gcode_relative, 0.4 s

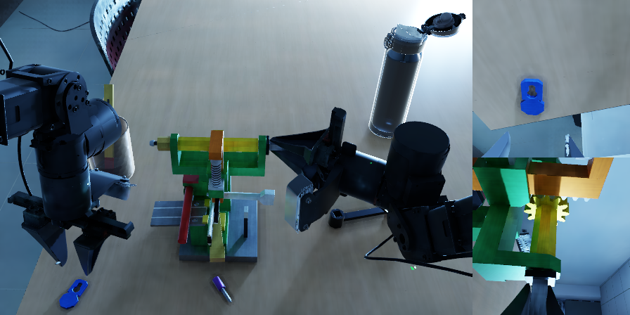R 469 -78 167, 48 88 -1, 2 0 100, 10. L 338 192 63, -21 5 -98, -32 -95 2, 38. Camera -58 -41 600, 75 3 -65, 5 -100 0

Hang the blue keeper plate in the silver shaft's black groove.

T1 G91 G1 X0.0 Y0.0 Z0.0 A0.0 B0.0 C0.0 S0.0
T2 G91 G1 X-0.1 Y-0.1 Z0.1 A0.0 B0.2 C0.0 S38.3
